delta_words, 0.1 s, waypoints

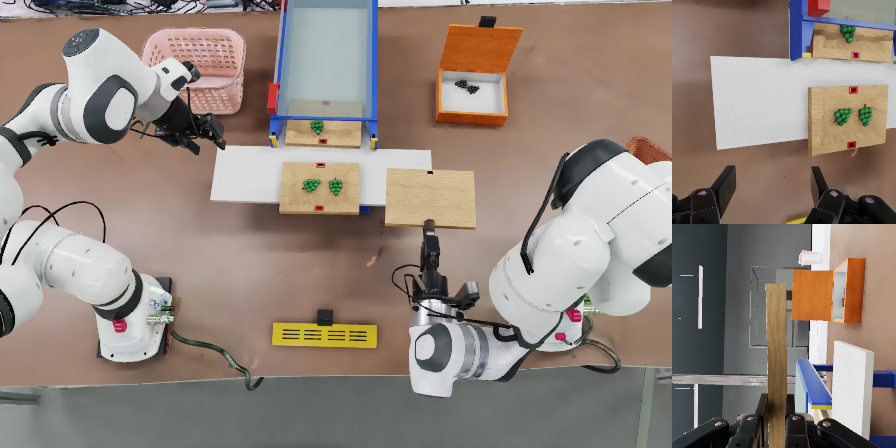R 193 1019 401, 5 1 100, 4 100 -1, 16. L -291 935 564, 35 94 -1, 94 -35 -3, 66. Camera 1267, -1 93 38, 100 1 0

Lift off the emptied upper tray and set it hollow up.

R right 10 up 8 near 6 ccw 1 tipleft 2 close 16 L right 0 tipaway 0 open 1
